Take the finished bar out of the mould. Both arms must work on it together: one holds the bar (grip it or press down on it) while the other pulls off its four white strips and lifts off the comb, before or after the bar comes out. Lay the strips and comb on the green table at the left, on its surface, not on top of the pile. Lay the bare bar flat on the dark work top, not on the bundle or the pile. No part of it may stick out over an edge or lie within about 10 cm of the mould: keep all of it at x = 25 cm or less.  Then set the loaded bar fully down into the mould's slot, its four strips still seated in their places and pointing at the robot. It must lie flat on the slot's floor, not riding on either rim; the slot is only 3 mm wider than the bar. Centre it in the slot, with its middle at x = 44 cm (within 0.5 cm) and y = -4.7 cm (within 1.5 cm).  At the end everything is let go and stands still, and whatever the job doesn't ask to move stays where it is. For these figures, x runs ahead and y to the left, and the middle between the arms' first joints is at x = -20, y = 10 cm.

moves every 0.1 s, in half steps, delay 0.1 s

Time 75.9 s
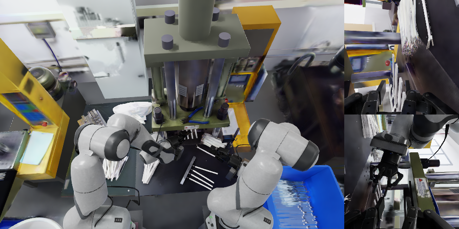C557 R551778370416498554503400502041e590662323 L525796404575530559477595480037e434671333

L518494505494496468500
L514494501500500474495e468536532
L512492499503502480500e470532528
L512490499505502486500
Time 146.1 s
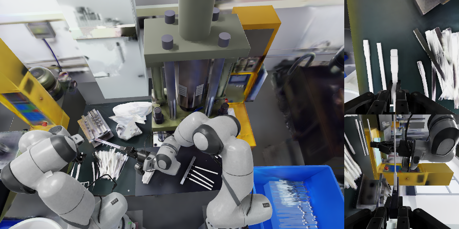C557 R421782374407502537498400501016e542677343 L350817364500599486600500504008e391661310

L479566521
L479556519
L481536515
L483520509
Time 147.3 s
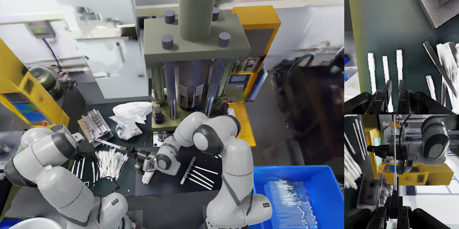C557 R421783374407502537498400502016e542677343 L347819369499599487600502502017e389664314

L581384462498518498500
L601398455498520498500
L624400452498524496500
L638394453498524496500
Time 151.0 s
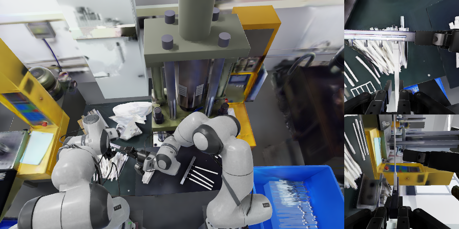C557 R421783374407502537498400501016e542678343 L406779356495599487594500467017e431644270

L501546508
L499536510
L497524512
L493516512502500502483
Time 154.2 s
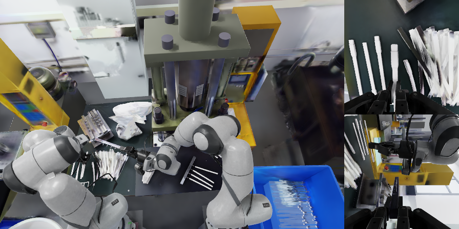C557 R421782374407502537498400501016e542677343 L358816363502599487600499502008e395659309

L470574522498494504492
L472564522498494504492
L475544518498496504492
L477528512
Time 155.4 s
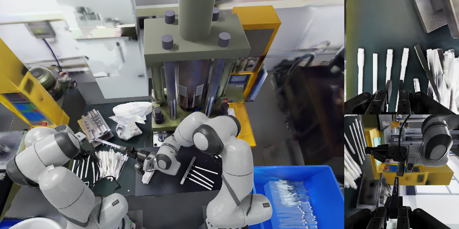C557 R421782374407502537498400501016e542677343 L353819370501599489598501521017e392663314

L587366492504448502500
L603382493504446500500
L608394498504446500500
L608398498504446500500
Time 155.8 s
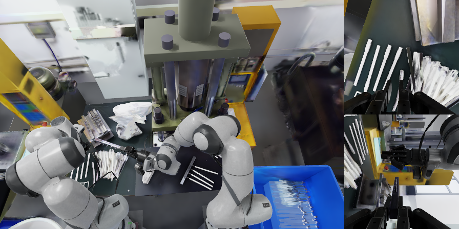C557 R421782374407502537498400501016e542677343 L361800373501600492589503545017e403653304

L604400499504446500500
L602400499504446500500
L602404499504446502500
L604410499504446502500
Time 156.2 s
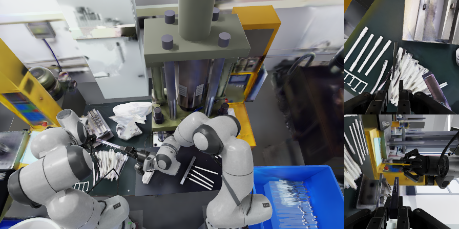C557 R421782374407502537498400501016e542677343 L375787377501600495574503567017e412648295

L604430499504450502510
L598450497504456500510
L587468494504462500507
L561482486502472498500
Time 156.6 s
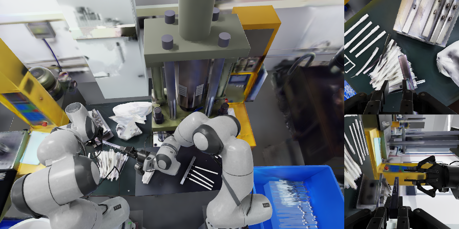C557 R421782374407502537498400501016e542677343 L389778381500600498556502583027e419645288

L551490486502478498509
L543492487500480498509
L541494489502482500507
L539494491502484500500
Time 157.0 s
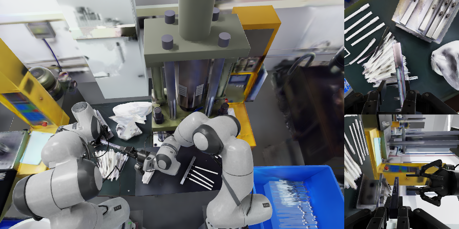C557 R421782374407502537498400501016e542677343 L396777382500600499546501589036e421645286

L537492491502488500500
L531492492502488500500
L529492492502490500500
L527494492502490500500
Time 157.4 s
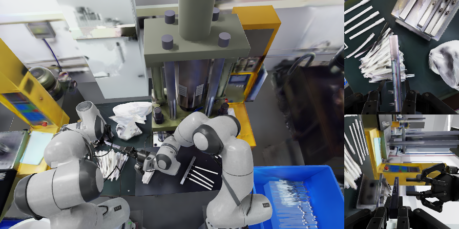C557 R421782374407502537498400502016e542677343 L400777382500600499541501591036e422645286

L527494492504490500500
L521494489504492498500
L515494489
L509494489
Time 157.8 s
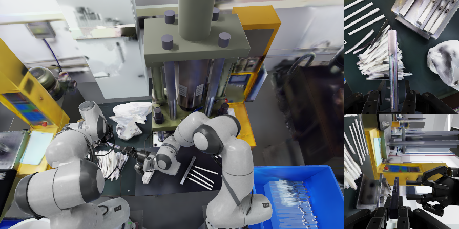C557 R421782374407502537498400502016e542677343 L403777383500600499538501593036e423645286

L507494488
L507494488
L505494488
L505494492
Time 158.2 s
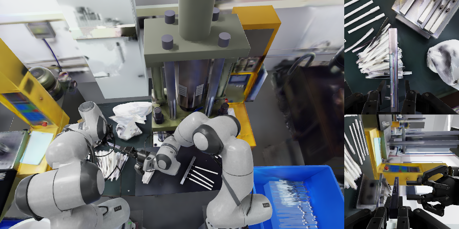C557 R421782374407502537498400502016e542677343 L403776382500600500537500593036e423645285

L502496496
hold
hold
L496502502
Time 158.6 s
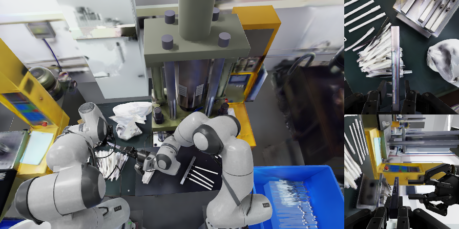C557 R421782374407502537498400501016e542677343 L404775381500600501536499593036e424644282

L496502502
L496502502
L498502502
L498502502
L500502504
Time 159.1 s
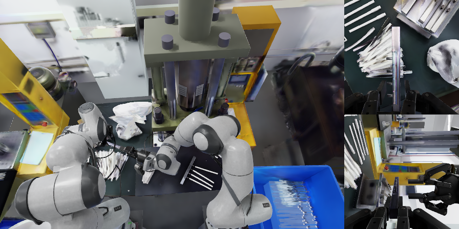C557 R421782374407502537498400501016e542677343 L404775381500600501536499593036e424644282

L500502504
L500502504
L500502504
L500502504
L500502504
hold
hold
L500500504
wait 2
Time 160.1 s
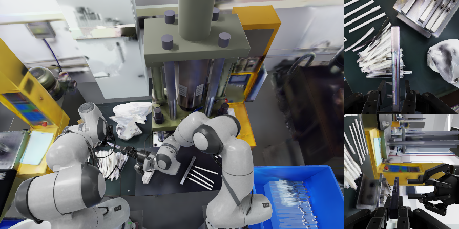C557 R421782374407502537498400501016e542677343 L404776381500600500536500593036e424645283

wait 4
L498514500
L498526500
L496534500
L496536498
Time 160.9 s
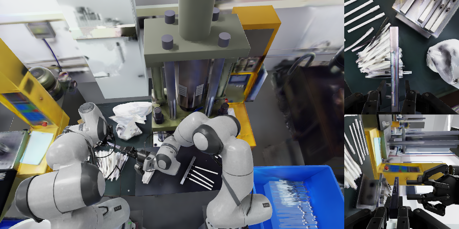C557 R421782374407502537498400501016e542677343 L404777382501600500536499593036e424645284

L496528496
L496524496
L496522496
L494522494
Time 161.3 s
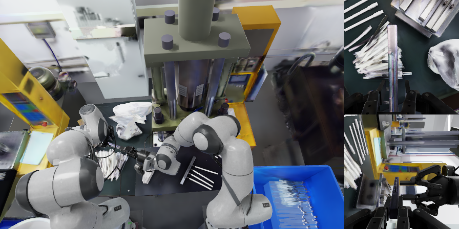C557 R421782374407502537498400501016e542677343 L404781382502600500536499593036e422645288

L494520494
L495518492
L495516492
L495510492
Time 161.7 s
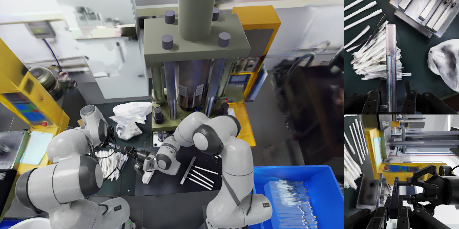C557 R421782374407502537498400501016e542677343 L404783383502600500536499593036e421646289

L495508492
L495504490
L495504490
L495502490
L495502490
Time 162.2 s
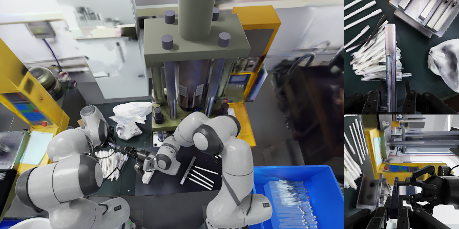C557 R421782374407502537498400501016e542677343 L404784383502600500536499593036e421646290

L497502492500498504464
L499500492500498504464
L498498494500498502467
L500496498500498502477
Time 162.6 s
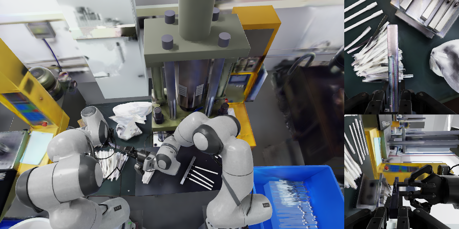C557 R421782374407502537498400501016e542677343 L403785382500600500537500593020e421646290

L500496498500498502482
L500496498500498500482
L500496498500498500482
L502496500
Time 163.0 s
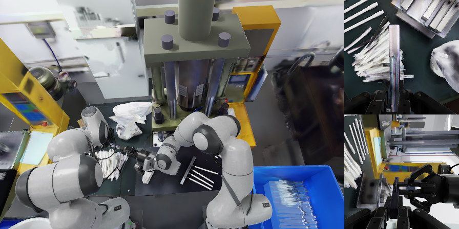C557 R421783374407502537498400502016e542677343 L403785382500600500537500593018e421646290

L502496500
L502496500
L502496500
L502496500
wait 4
R500502498500500500520
R500502498500500500520
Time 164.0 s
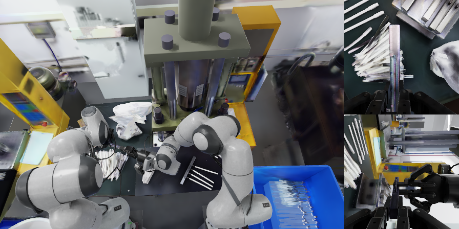C557 R421782374407502538499400501016e542677343 L403785382500600500536500593017e421646290

R504502496500500500520
R512508497500500496511
R532512494 L502496502
R547514489e532494504 L502496502
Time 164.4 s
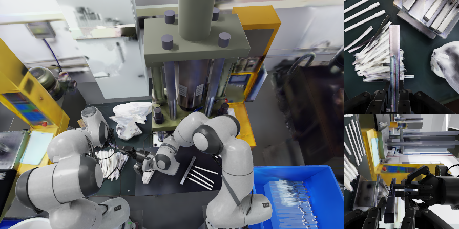C557 R419781373407500537500400501036e542677343 L403785381500600500535500594017e421646290

R576512479e546484501 L514498499500506500490
R600510471 L524498494500512500490
R619508466 L533498488502516500490
R600506469 L527500486502516500490
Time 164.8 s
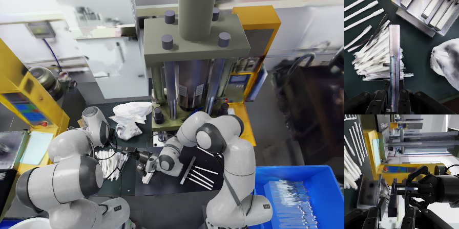C557 R426781371407501537500400502036e546676343 L405785381500600499537501593017e422646289

R601500467502498496500 L540500479502522500490
R601496467504496496500 L550502473504528500490
R611496468504494496500 L564502468504534500490
R596498477 L554502476504528502490
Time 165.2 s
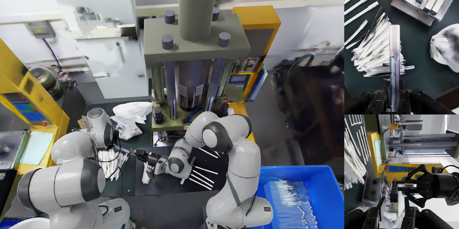C557 R437781367407500536500400501036e552673342 L412785378500600499546501589017e424645287

R602498477 L554500476506530502490
R604496475498496498500 L556500476508532503490
R612496470 L562502474508536501490
R596496477 L550502479508530501490
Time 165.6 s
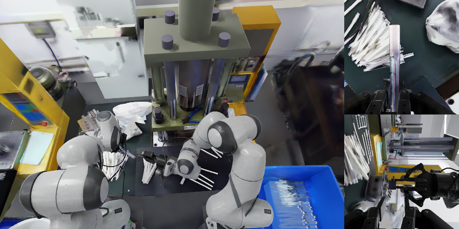C557 R449781364406500533500400499036e557670340 L422786374500600498558501581017e426645283

R600496477496498498500 L552502478508530501490
R602494473498496498500 L554502478508532501490
R610492472 L564502476508536501490
R594494478 L551502482506530500490
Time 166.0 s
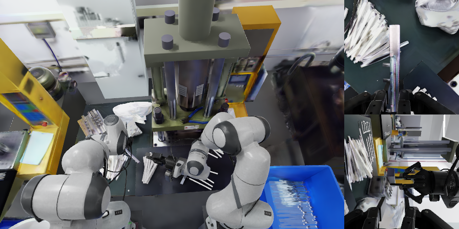C557 R461781361405500531500400499036e562666337 L431787369500600499569501572017e429644279

R598492477496498500500 L553502482508530501490
R598492473 L555502482508532501490
R608492471496496500500 L564502478508536501490
R592492478 L553502484506530500490
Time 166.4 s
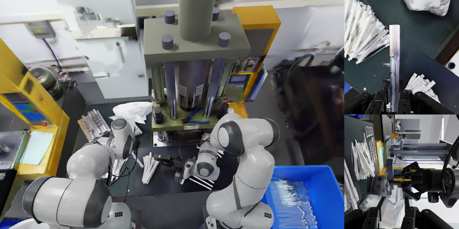C557 R472780358404500528500400499036e566664334 L440787365499600500579500561017e430644276

R594492478498498498500 L557504484508532501490
R596490477 L559506486508532501490
R604490471498496500500 L569508483508536501490
R588492478 L557506488506530498490
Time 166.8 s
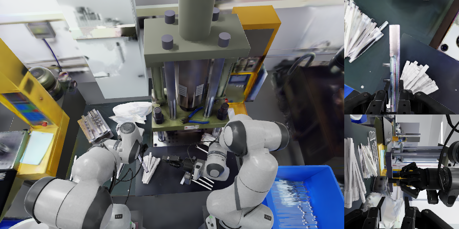C557 R484780355403500525500400499036e571662331 L449788362499600501587501549017e432644274

R590494478496500500500 L561510490506530498490
R592494476496498500500 L565512490506532498490
R600496473496496500500 L573516489506536498490
R586494480 L563516494506530498490
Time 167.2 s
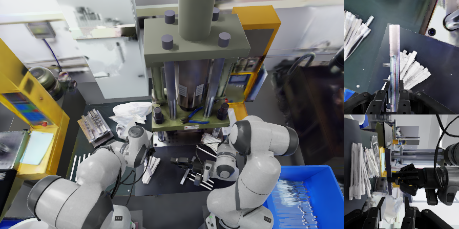C557 R496780352403500522500400499036e577661328 L458789358499600502593500536017e433644273

R588496480498498500500 L569522495504532498490
R590498476498494500500 L574528497504534498490
R598500475498492500500 L584534496504538498490
R581500486 L572530501502530498490
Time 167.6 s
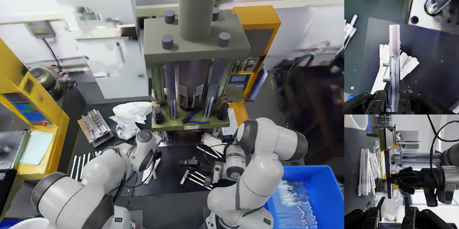C557 R508780348402500518500400499036e582660326 L468791355498600504597501523017e434645274

R585502488498496500500 L580530504502530496490
R587506484498492500500 L588530508500532496490
R598508481496490500500 L600534507502536496490
R581508488496494502500 L588530508500528496490
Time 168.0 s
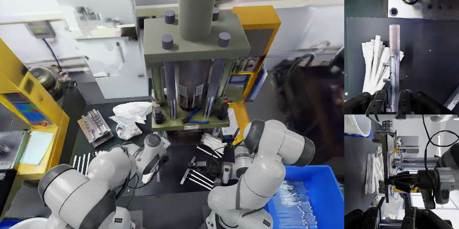C557 R519781345401501514499400499036e587661324 L476794353498600505600502507017e435645279

R585510488496494502500 L594534505500528494490
R587514482496492504500 L598536503500528494490
R596518477496488504500 L608538502500532494490
R581518484496492504500 L594532501498526494490
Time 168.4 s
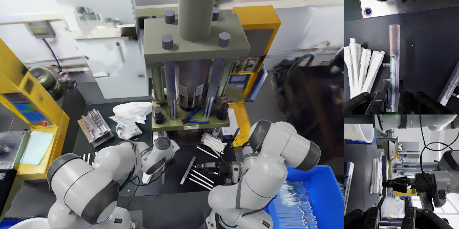C557 R531781342400502508498400499036e591661322 L486797352497600507600503492017e436646287

R577518485498494504500 L580554502497520492490
R573518485498494504500 L564576506499514492490
R557514486496494504500 L548572507499510492490
R543510493496498504500 L538574507497506492490
